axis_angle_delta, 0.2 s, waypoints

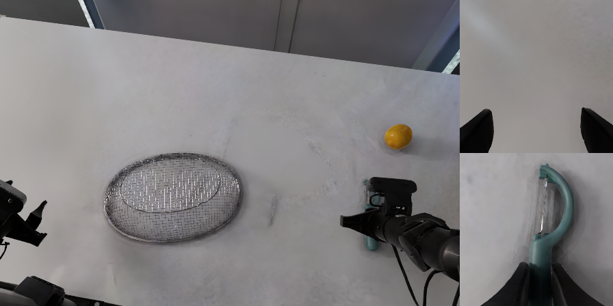R 312 -260 23, 48 5 -88, 11 -99 0, 18. L 192 442 90, 79 12 -61, -23 -85 -47, 70. Camera 6 -13 732, 49 10 -86, 19 -98 0

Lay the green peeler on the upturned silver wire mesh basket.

right position: 0.0 0.0 2.4; rotation: -0.76 -0.45 -0.47 1.9; gripper: 1.1
left position: 0.0 0.0 0.0; rotation: 0.74 0.33 -0.59 0.1; gripper: 7.0
